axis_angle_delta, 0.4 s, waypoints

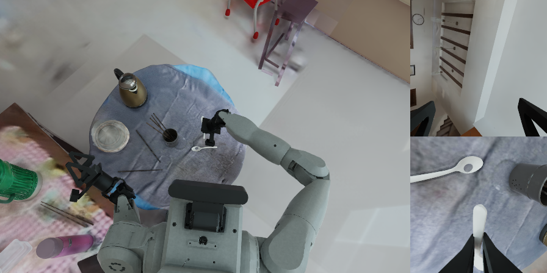R 555 40 155, 2 39 -92, -1 92 39, 9. L 232 436 619, 37 66 66, -52 -44 73, 89. Camera 70 9 1403, 34 2 -94, 10 -100 2

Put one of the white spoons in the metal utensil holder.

right position: 0.0 5.5 3.9; rotation: 0.26 0.53 -0.81 29.4; gripper: 0.0
left position: 0.0 0.0 0.0; rotation: 0.84 -0.46 0.27 0.1
